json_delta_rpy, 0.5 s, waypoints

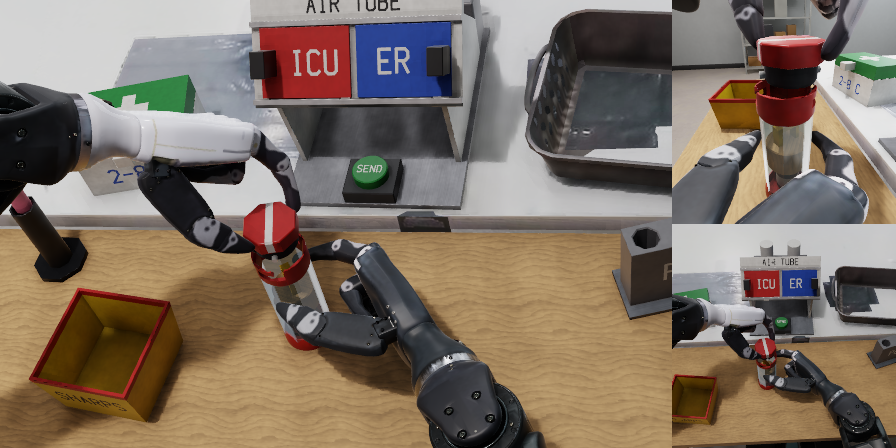R 437 72 53, 5 99 -9, 100 -5 -2, 41, tips 8 88 167, 8 148 177, -5 102 119, -25 104 120, -43 106 119. L 442 72 128, -21 -35 -91, 87 -50 -1, 40, tips -17 84 166, -18 146 177, -2 100 118, 18 103 120, 36 106 119. Camera 18 -210 693, 58 31 -76, 22 -95 -22

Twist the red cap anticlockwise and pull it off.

{"right": {"position": {"x": 0.2, "y": -0.3, "z": 0.0}, "rotation": {"roll": 0.1, "pitch": 0.1, "yaw": -0.1}, "grip": 0.00, "index": {"index_x": 0.0, "index_y": -0.1, "index_z": 0.0}}, "left": {"position": {"x": 23.3, "y": 20.9, "z": 9.7}, "rotation": {"roll": -1.2, "pitch": 2.0, "yaw": -0.1}, "grip": 0.00, "thumb": {"thumb_x": 0.0, "thumb_y": -0.1, "thumb_z": 0.0}, "index": {"index_x": 0.0, "index_y": -0.1, "index_z": 0.0}, "middle": {"middle_x": 0.0, "middle_y": 0.0, "middle_z": -0.1}}}
